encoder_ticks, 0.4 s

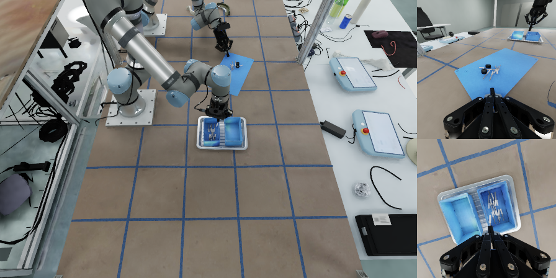R joints 58 -82 120 -129 -89 75, 475 -504 84, 0 0 -100, -96 28 0, 2. L joints -90 -131 -125 19 41 50, 554 42 16, 35 -75 -56, -90 -43 0, 0. Camera 419 -1112 993, 0 48 -88, 100 -1 0
2711,1116,3408,585,1036,2896,2,1025,557,625,2259,2516,2614,0

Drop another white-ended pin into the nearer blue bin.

2652,1082,3457,572,1037,2826,0,1025,557,625,2259,2516,2614,0
